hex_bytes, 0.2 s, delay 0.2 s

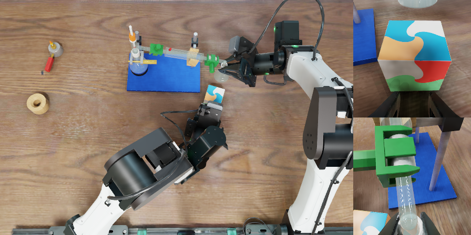R 137 798 424, -86 48 17, 21 3 98, 18. L 104 890 322, 26 43 87, 96 0 -29, 27. Camera 906, 1 95 32, 100 -1 0

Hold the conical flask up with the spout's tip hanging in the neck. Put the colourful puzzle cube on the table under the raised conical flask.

8017FC806800800800FFF800800800800800800B7E
